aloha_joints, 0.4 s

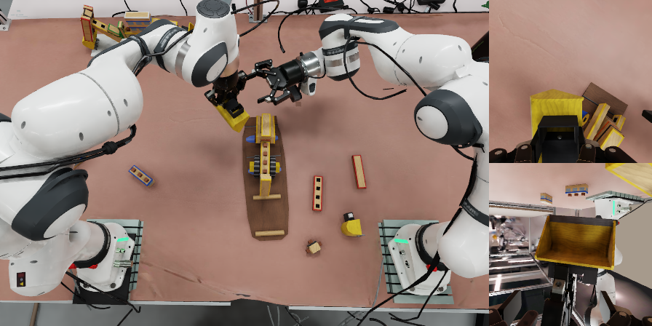R joints 24 42 4 -95 91 93 40, 462 29 248, -43 90 2, -90 -43 -3, 88. L joints -84 17 44 -108 -16 118 -69, 427 100 238, -4 -1 -100, 58 -81 -1, 41. Camera -49 27 1057, 31 3 -95, 0 -100 -3
[-1.462, 0.298, 0.766, -1.892, -0.281, 2.067, -1.208, 0.47, 0.425, 0.740, 0.070, -1.659, 1.585, 1.619, 0.701, 0.99]

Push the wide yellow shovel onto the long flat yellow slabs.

[-1.408, 0.325, 0.743, -1.908, -0.501, 2.024, -1.392, 0.02, 0.423, 0.721, 0.069, -1.681, 1.580, 1.616, 0.691, 0.99]
